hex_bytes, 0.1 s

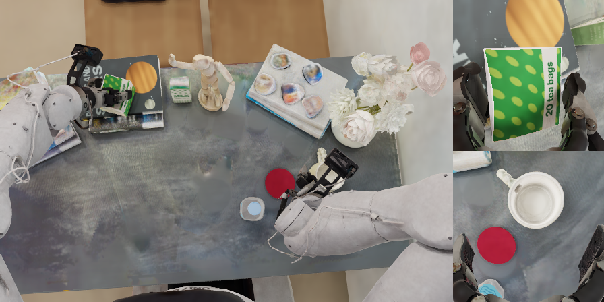R 249 1049 77, 37 82 44, 77 0 -64, 119. L -286 1074 320, 39 83 41, 92 -30 -26, 80. Camera 1183, 1 99 15, 100 -1 0

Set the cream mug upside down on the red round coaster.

7F481B81880080080000A800800800800800800659
